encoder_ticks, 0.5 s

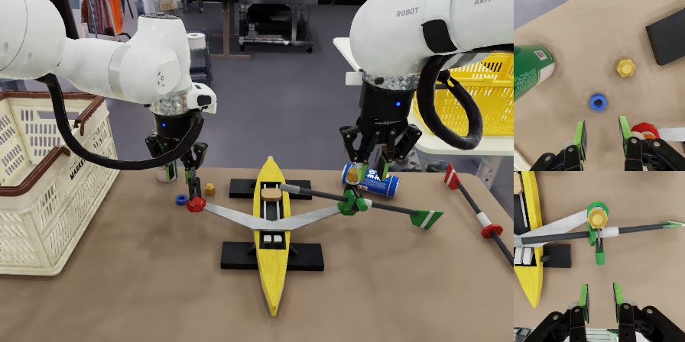R joints 10 -5 11 -118 1 114 17, 490 -208 195, -1 0 -100, 10 -100 0, 33. L joints -19 25 -2 -95 1 121 -3, 631 173 79, 1 0 -100, -29 -96 0, 42. Camera -93 -8 585, 83 1 -56, 2 -100 2
2162,1989,2178,701,2063,3343,2236,33,1835,2330,2029,970,2057,3425,2017,42

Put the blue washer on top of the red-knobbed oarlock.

2162,1989,2178,701,2063,3343,2236,32,1841,2347,2024,970,2059,3438,2056,41
